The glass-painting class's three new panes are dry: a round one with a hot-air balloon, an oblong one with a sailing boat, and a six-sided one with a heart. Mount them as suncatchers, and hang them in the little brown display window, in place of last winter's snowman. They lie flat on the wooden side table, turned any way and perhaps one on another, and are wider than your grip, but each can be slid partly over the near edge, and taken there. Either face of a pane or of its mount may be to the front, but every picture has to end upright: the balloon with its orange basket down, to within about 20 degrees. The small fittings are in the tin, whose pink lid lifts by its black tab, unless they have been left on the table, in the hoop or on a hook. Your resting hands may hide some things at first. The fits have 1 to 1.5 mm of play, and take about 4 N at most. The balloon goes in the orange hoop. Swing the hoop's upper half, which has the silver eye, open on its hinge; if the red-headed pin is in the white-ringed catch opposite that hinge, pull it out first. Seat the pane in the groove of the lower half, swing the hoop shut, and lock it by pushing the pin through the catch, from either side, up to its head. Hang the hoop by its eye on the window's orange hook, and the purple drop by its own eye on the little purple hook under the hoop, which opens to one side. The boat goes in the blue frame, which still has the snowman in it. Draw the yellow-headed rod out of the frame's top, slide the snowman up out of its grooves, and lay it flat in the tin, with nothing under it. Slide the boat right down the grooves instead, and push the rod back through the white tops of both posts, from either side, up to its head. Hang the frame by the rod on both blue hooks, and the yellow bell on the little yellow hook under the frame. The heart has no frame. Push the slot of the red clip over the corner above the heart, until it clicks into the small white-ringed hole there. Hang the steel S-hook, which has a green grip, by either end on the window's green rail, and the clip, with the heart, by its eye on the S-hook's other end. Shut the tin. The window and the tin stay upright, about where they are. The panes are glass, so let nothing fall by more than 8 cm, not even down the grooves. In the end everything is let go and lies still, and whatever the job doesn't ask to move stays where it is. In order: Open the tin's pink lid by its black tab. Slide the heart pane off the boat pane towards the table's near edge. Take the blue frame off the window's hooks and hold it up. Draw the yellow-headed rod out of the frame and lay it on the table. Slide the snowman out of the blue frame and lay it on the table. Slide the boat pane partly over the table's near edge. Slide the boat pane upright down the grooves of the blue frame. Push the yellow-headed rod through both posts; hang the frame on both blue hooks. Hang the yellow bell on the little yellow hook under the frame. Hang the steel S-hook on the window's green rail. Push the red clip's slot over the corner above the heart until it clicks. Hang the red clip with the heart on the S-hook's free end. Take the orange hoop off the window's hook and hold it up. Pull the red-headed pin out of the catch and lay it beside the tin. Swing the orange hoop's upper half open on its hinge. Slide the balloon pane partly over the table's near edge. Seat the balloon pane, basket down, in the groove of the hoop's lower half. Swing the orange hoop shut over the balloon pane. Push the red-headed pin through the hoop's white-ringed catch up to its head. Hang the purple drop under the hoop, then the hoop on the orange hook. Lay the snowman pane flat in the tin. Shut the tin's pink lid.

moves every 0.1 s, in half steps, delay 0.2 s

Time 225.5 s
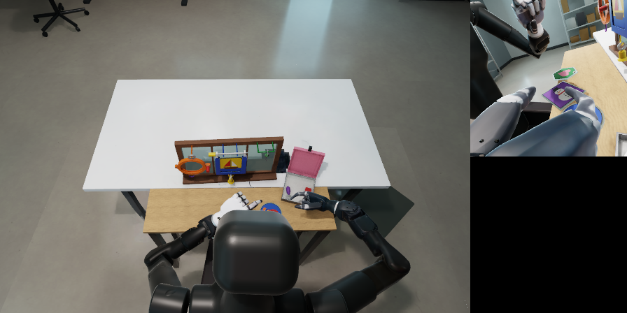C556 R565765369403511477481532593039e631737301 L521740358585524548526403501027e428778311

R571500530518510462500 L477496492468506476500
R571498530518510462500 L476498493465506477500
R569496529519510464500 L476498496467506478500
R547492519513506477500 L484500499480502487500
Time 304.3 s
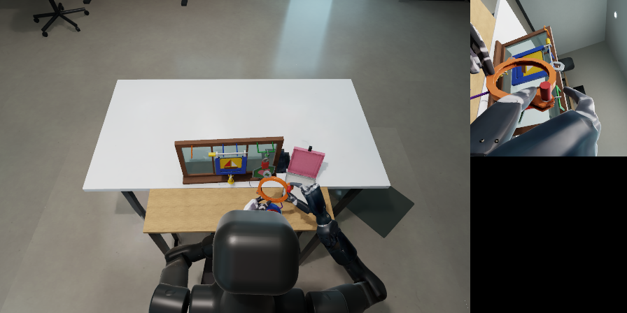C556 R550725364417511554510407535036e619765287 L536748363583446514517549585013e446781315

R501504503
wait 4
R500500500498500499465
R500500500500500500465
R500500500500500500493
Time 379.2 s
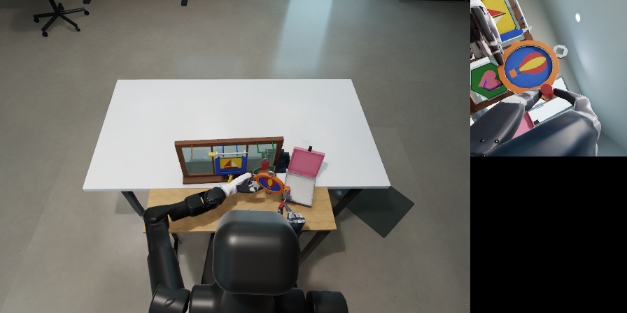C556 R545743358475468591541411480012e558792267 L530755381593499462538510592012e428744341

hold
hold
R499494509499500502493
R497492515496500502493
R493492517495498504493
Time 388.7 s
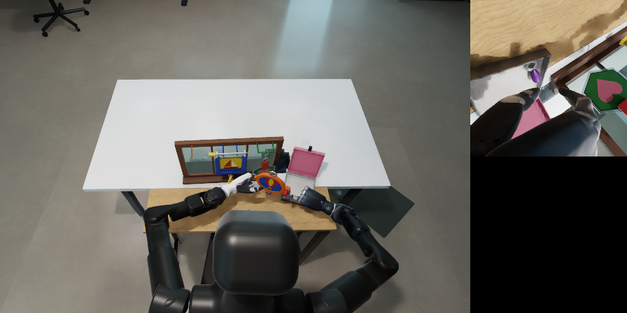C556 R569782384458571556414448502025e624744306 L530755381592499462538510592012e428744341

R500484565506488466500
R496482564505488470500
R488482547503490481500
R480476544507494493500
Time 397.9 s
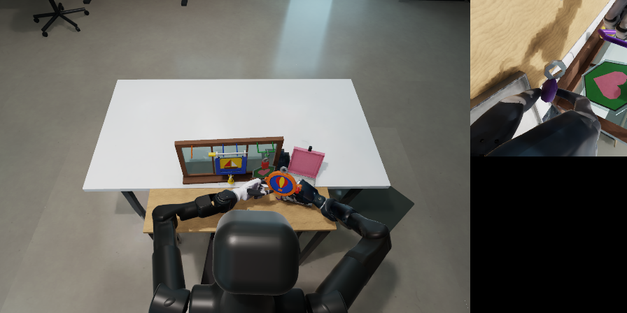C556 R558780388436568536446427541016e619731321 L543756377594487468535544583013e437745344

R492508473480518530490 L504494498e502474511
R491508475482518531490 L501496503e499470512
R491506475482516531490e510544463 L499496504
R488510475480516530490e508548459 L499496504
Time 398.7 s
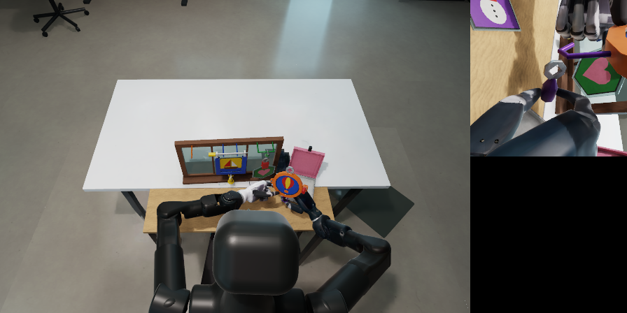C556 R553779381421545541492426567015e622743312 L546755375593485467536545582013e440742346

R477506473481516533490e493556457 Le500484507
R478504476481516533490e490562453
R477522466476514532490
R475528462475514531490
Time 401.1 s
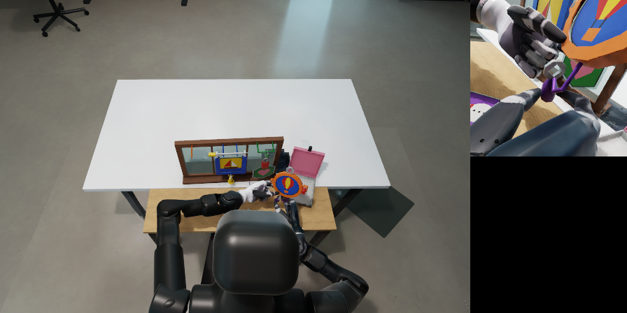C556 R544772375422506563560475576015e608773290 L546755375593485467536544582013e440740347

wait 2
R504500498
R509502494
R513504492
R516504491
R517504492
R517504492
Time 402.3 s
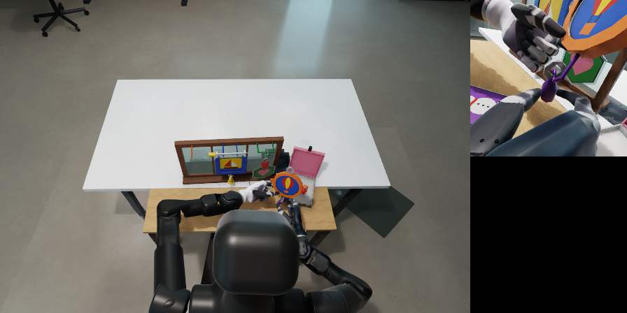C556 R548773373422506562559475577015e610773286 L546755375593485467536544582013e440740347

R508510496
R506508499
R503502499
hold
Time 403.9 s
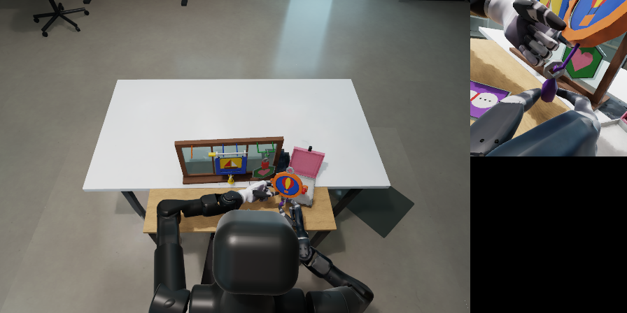C556 R549775371422505562559475576015e610773283 L546755375593485467536545582013e440740347

hold
hold
hold
R500500500502500501514
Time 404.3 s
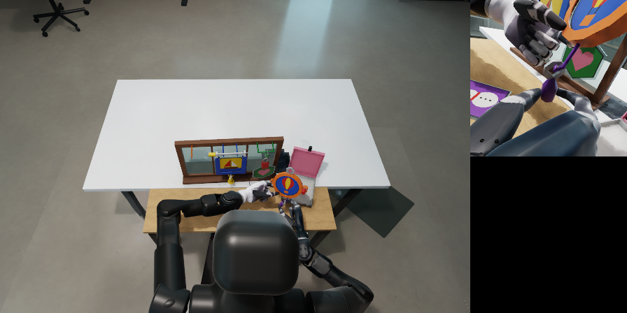C556 R549775371422506562559475577015e610773283 L546755375593486467536545582013e440740347

hold
hold
R500500500500500500493
R500500500500500500493
hold
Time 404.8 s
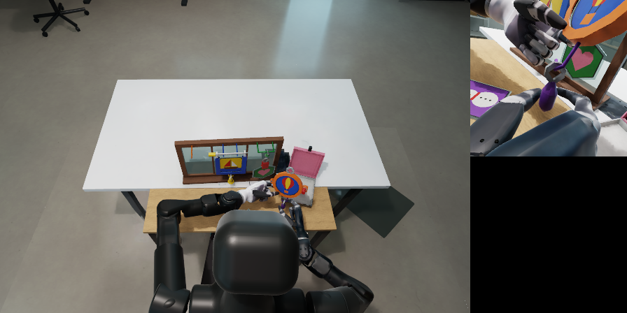C556 R549775371422505562559475577018e611773283 L546755375593485467536545582013e440740347

hold
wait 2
R500500500500500500510
R500500500500500500510
hold
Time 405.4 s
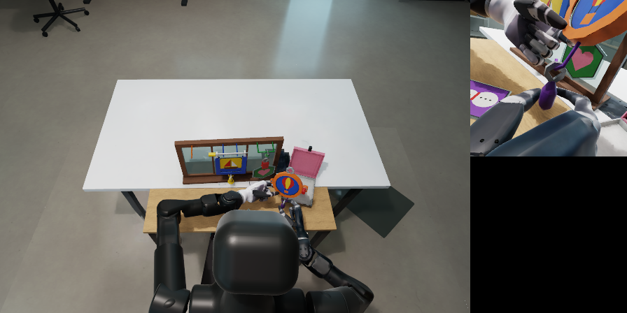C556 R549775371422505562559475577017e611773283 L546755375593485467536545582013e440740347

hold
hold
hold
R498500499500500500514
R497500498500500500514
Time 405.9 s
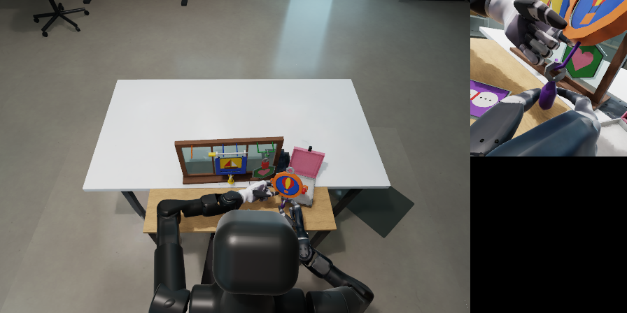C556 R549775371422505562559475577018e611773283 L546755375593485467536545582013e440740347

R497500498500500500511
R498502496500500500506
hold
hold
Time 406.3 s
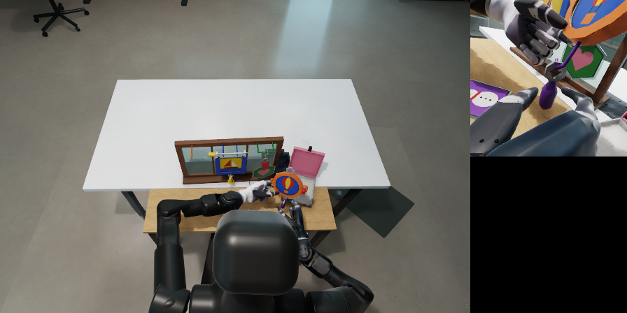C556 R549775371422506562559475576032e611773283 L546755375593485467536545582013e440740347

hold
hold
R517498485
R534496470
R550500454492500504500
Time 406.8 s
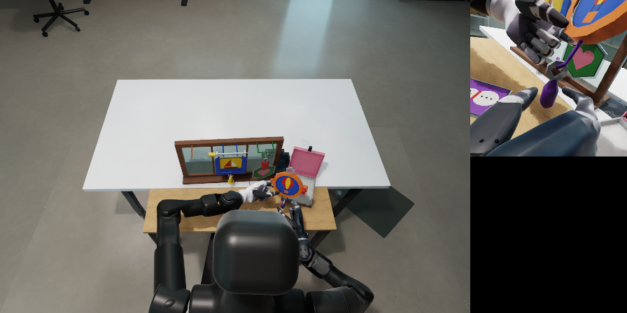C556 R549775370422505562559475577032e612772281 L546755375593485467536545582013e440740347

R560506446483500508500
R541508460487500506500
R520512470482498509500 L482498498502496501492
R505510477471498519500 L462498496505492503492
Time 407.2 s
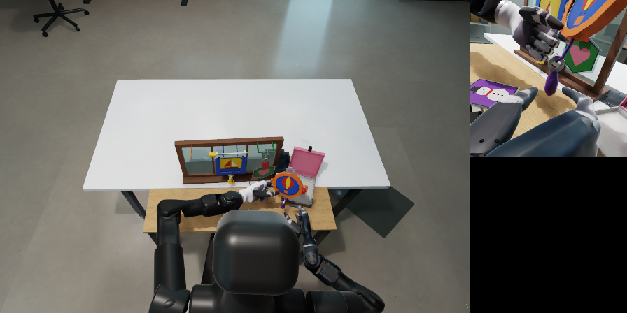C556 R558775362422505562560482578032e617769275 L546755375593485467536545582013e439740346

R496506478470498521500 L437500497505490503492
R496504481473498518500 L425504498508490503492
R497504486481498514500 L433508499505492503492
R499504487481498514500 L433510499505492503492
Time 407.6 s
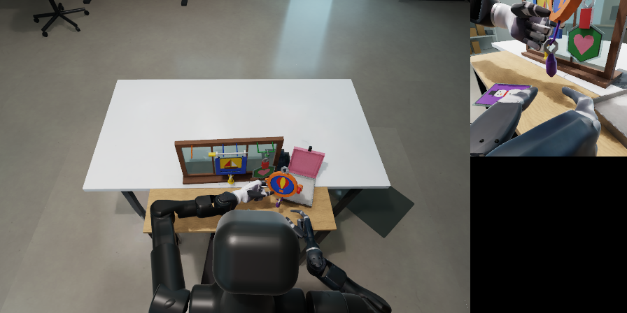C556 R557777358420505560560508580032e620767272 L537753375595488471531541586013e432739345

R496506488476500515500 L429506499505490503492
R496504488480500513500 L436508499503492502492
R493502488481498514496 L432508501505490503492
R493506488476498518500e514484514 L426508499507490504492
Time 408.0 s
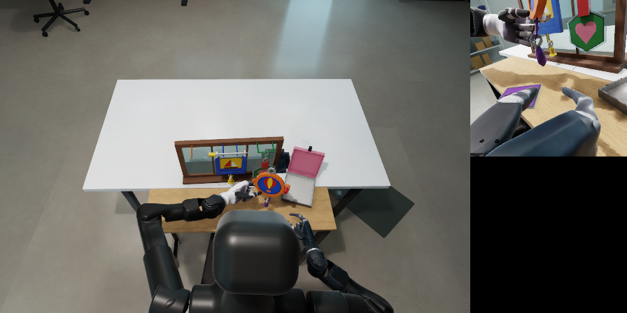C556 R556778356419506559558526577032e621766271 L525754375597490476526538589013e421738340

R494504491481498514500e515482517 L436508496505492503492
R493500496482498512500 L431510500504490505492
R491498496480500516500 L426508499505490503492
R487500494484498513500 L436506499503492502492
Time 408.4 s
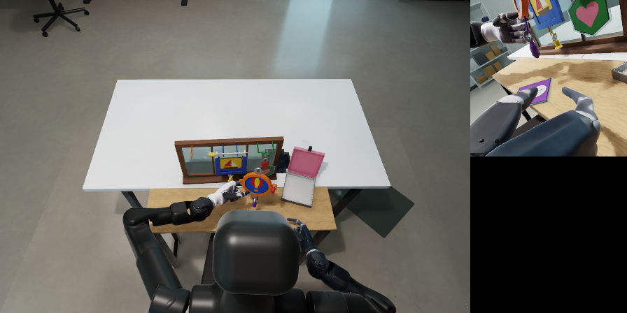C556 R554780353418506557554545572032e622764272 L513754375598493481520535592013e411736335

R486504493483498515500 L432510501504492505492
R481508492476498518500e508488524 L429506499505492503492
R483506493481498514500e508486527 L439506498505492503492
R484500499484500513500 L434510502505490503492
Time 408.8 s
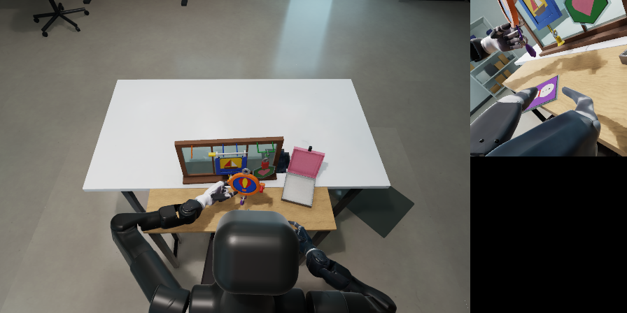C556 R551783350417506556547563563032e623763274 L501754375599495487514531594013e403734329

R482504498482500517500 L430508501506490502492
R479506496483498515500 L438508500505492503492
R476510496482500517500e499498523 L433510504505490503492
R470514495478500519500e494500527 L429508506505490503492
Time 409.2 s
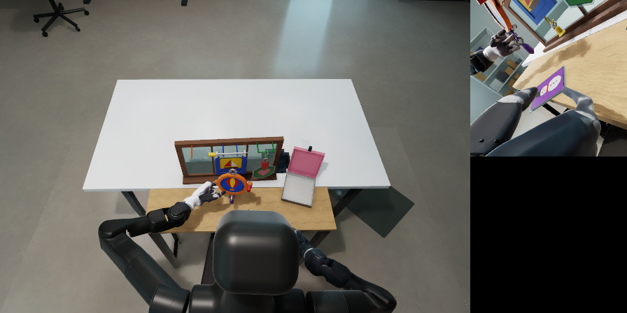C556 R548785348416505554540574554032e623763278 L488755376600497493507528596013e395732322

R477510499483500515500 L436508506505492503492e471506457
R474508502483500515500 L432510508507490504492e472510455
R464518496478498519500 L427512509505488503492
R468514498483498515500 L436516506502490504492
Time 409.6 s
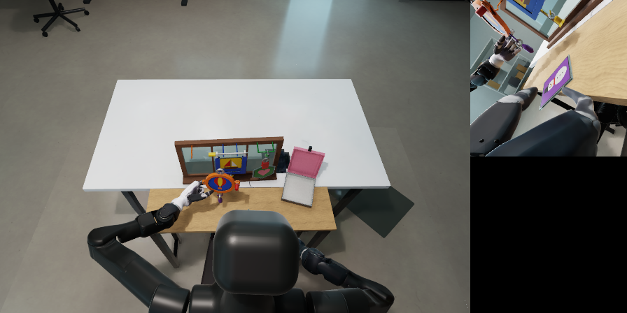C556 R543788346416504554530586541032e622763280 L477755378600499498502522598013e390731315

R464516496482500517500 L434512509505490503492
R459518492477500521500e485510523 L431510510508490503492e482512459
R463518495479498517500e488504526 L440512511505490503492e485518461
R463514502481498518500 L440516515502490504492
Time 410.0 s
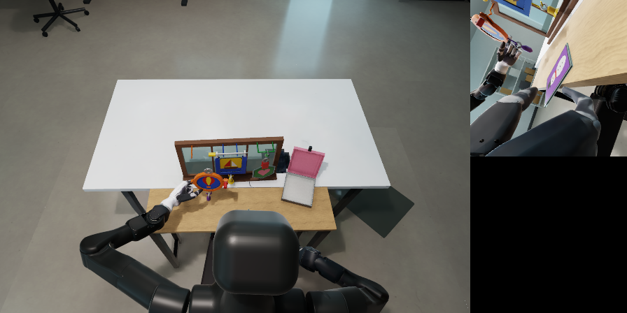C556 R537793343415503553519595526032e619766283 L465756380600500505495517598013e386731309

R460516502477500521500 L444516516502492504492
R468514498483500515500 L458510513503494502492
R468512498486500514500 L473506518e502520489
R467514495483500515500 L484504521e506526494
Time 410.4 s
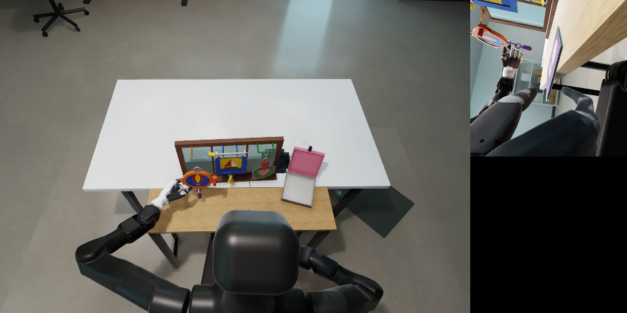C556 R531797343415501553509599512032e616768285 L454758384599502511489515598013e385733305

R467516495483498515500e486508517 L485504523500498500492
R473508497489498512500e492502516 L490508515
R488500507497500505500 L496508514
R496494509 L497506515
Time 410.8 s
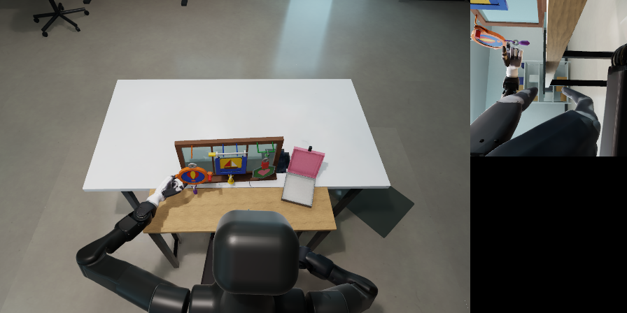C556 R526800340414500551500600500032e614770287 L451758387599502512488514598013e385736304

R498496506 L499504516e509522501
R499496504 L499500516e509522501
R499496504 L500500514
R499498504 L499508512
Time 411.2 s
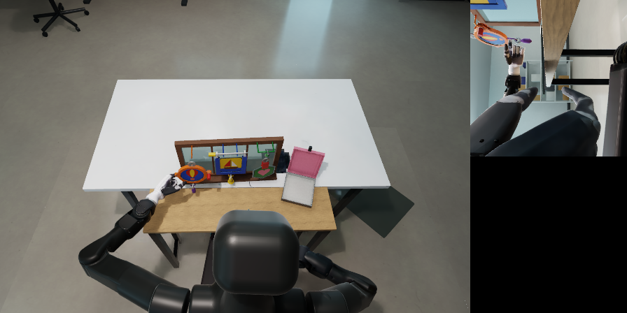C556 R525800341414499552499600500032e613770288 L450757391599502511488513598013e386738305

R499498504 L500506507
L501504503
hold
L504500501
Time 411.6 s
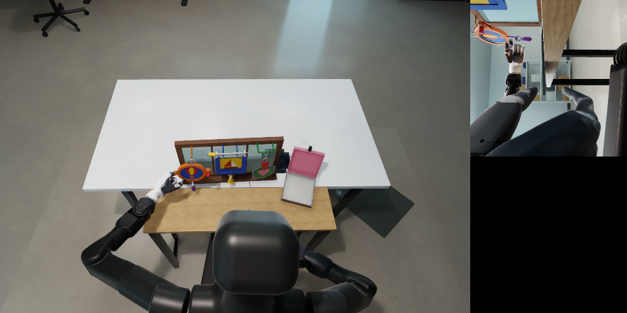C556 R525800341414499552499600500032e613770288 L449759392599503512488514598013e387739306

L504500501
L504500501
hold
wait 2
L501500506
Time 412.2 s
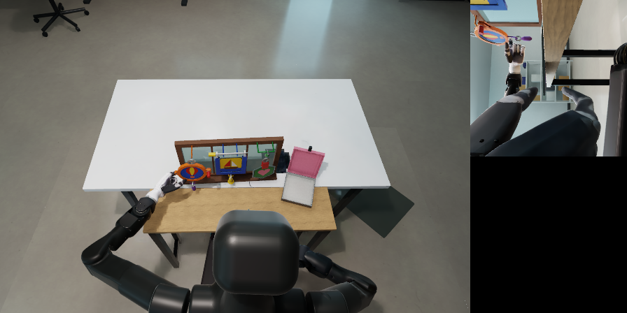C556 R525800341414499552499600500032e613770288 L450759392599503511488515598013e387739307

L499502512
L499500516
L499500516
L501500510
L501500510
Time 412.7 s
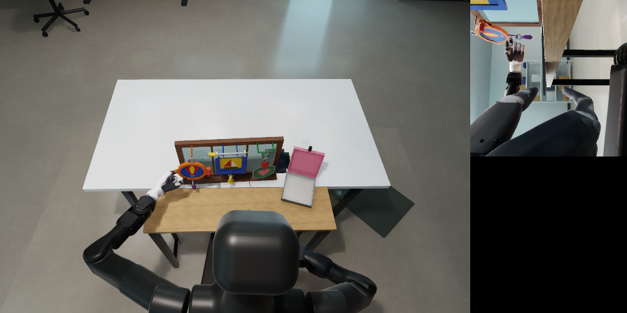C556 R525800341414499552499600500032e613770288 L449759395599503511488515598013e388740308

L501502513e509516504
L500502514e510518507
L500504514
L498510513
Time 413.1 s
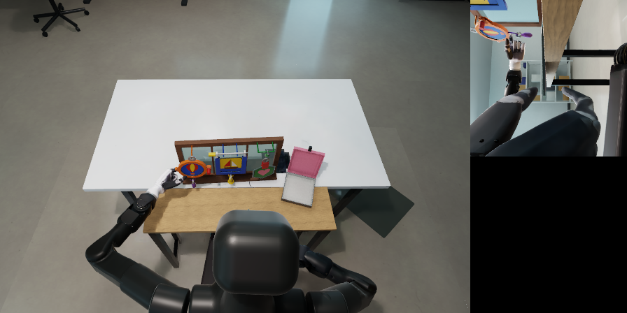C556 R525800341414499552499600500032e613770288 L450758397599503511489514598013e390741309

L499510509
L501510510
L501510510
L502508508
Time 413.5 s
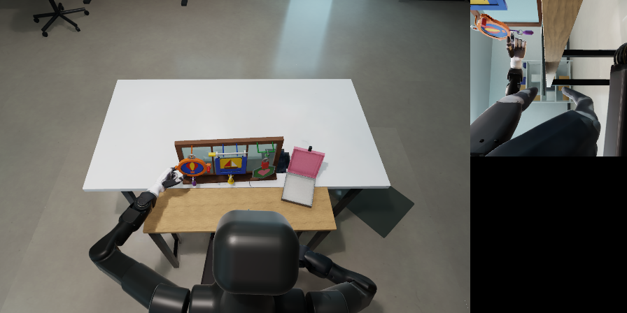C556 R525800341414499552499600500032e613770288 L449761399599503511488515598013e391743311

L501508506
L501510506
L501508503
L503504499
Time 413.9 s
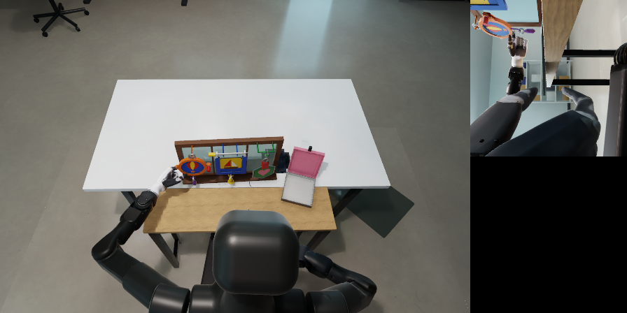C556 R525800341414499552499600500032e613770288 L449762401599503512488515598013e392744312

hold
hold
L501504498
hold
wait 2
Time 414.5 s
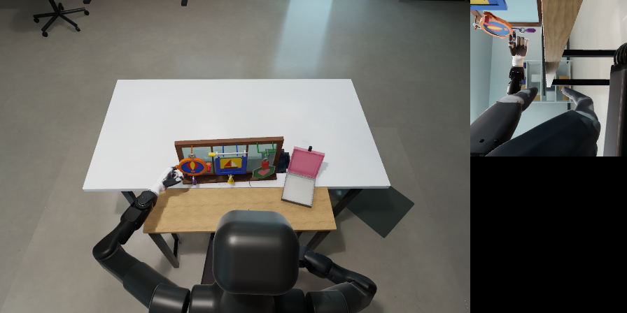C556 R525800341414499552499600500032e613770288 L449762401599502511488515598013e393745312

hold
L500504500
L500508500
L498510499
L498512499
L499514497
L499514497
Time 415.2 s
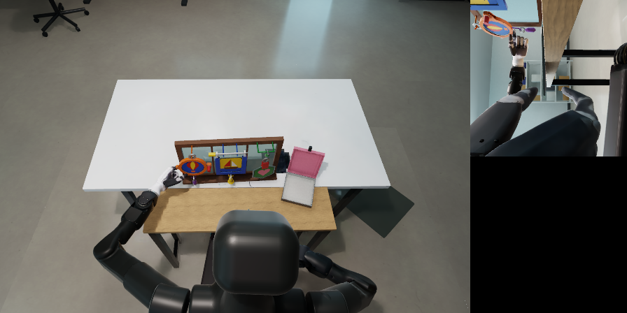C556 R525800341414499552499600500032e613770288 L449763401599502512488513598013e393745312

L499514497
L499512497e503512495
L499510497e502512494
L499510497
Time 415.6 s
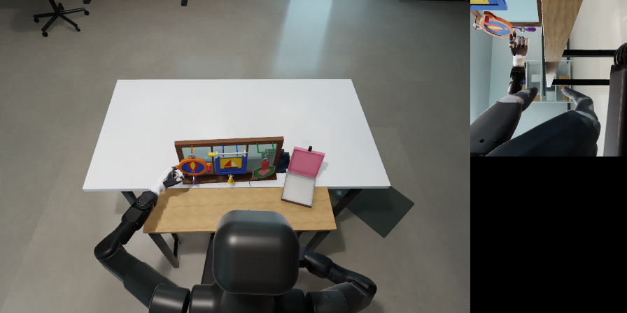C556 R525800341414499552499600500032e613770288 L449763401599502511488512599013e394746312

L499510497
L499510497
L499508497
L500506500
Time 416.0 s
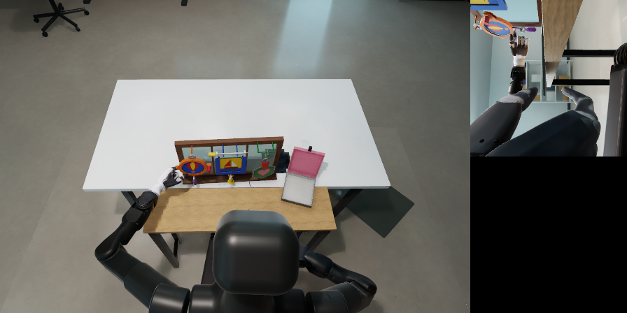C556 R525800341414499552499600500032e613770288 L449763401599502511489513599013e394747312

L500504500
L500500500
hold
hold
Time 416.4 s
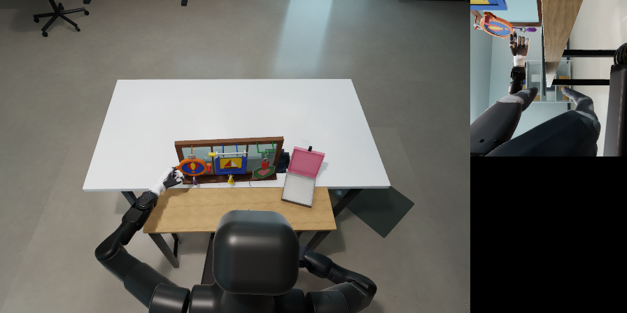C556 R525800341414499552499600500032e613770288 L449763401599502511489513598013e394747312

hold
hold
R496500507500484500500 L500498500500500500514
R490498515500468500500 L500498500501500498507
R493494532503460499500 L500498500501500498511
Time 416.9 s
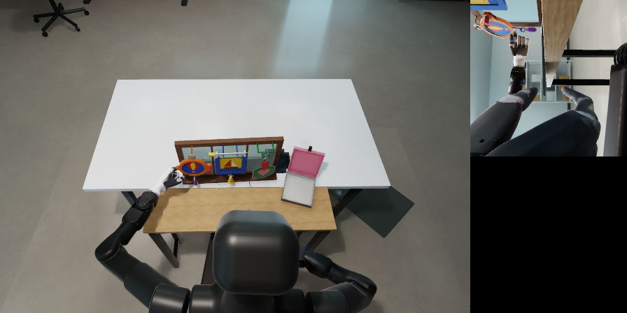C556 R524800341413499549498600499032e613768291 L450764401599502511489514598013e394747312

R497490544506460499500e505436601 L499496502503500499509
R490490541507470497500e496442596 L499496502502500501514
R482482548509480497500 L500494500501500498512
R471480541508490498500 L503494499501500498507
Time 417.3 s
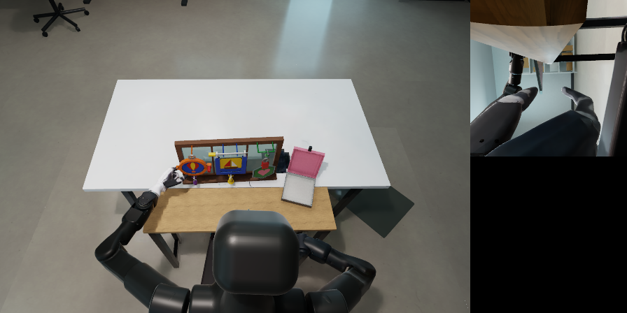C556 R521802342403499524498600496032e613763303 L449764401599502511489514598020e394747312

R462490518503494499500 L503496499
R469494503e486478539 L487496498
R484500499e498468535 L469496499
R500486514 L447500493e491502482
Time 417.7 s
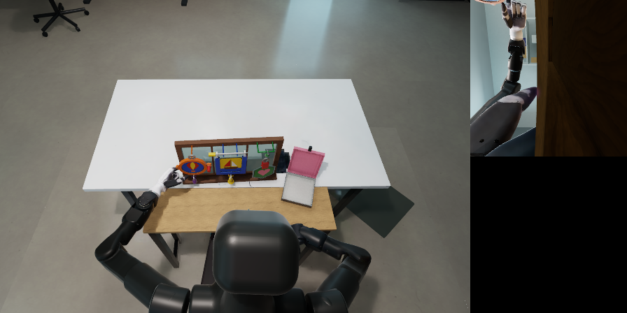C556 R516801346402499519498600497032e610758312 L450764401599502511489514599025e394747311

R504484519507502500500 L430498490e487500477
R506496506 L436500467
Re504470522 L447500446
Re503464528 L468500455
